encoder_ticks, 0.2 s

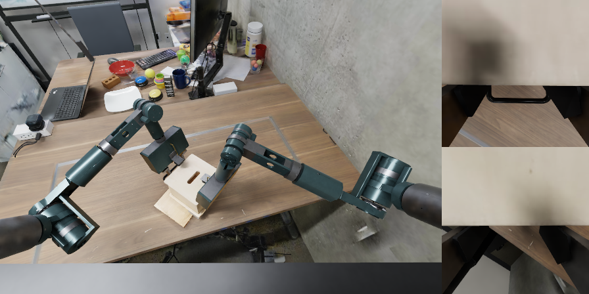R joints -48 94 26 -82 34 91 13, 418 25 127, 13 18 -98, 80 -59 0, 64. L joints -119 -93 129 -80 -34 103 81, 517 156 113, -19 -25 -95, -81 59 1, 60. Torso joints 280. Base. Camera 106 -1 791, 61 0 -79, 0 -100 0
1507,3117,2347,1115,2431,3088,2198,64,697,985,3513,1139,1661,3216,2973,60,280,0,0,2048

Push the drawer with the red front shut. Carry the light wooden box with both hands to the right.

1509,3096,2352,1103,2446,3084,2176,63,695,975,3514,1147,1666,3211,2957,60,280,0,0,2048
